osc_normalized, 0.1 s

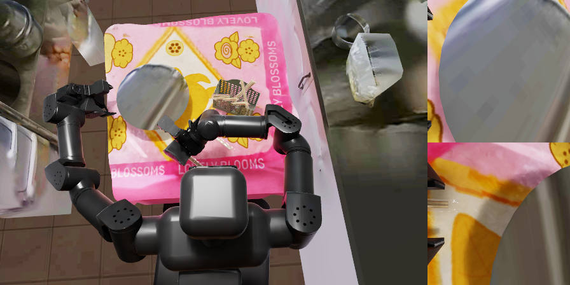R 365 131 54, 28 30 -91, 75 -66 2, 55. L 560 398 79, 20 -52 -83, -98 -10 -18, 105. Camera -4 -8 1244, 29 0 -96, -5 -100 -1

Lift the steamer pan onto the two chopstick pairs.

[0.012, -0.007, 0.007, 0.007, -0.008, 0.001, -0.07, 0.000, 0.000, 0.000, 0.000, 0.000, 0.000, -1.00]
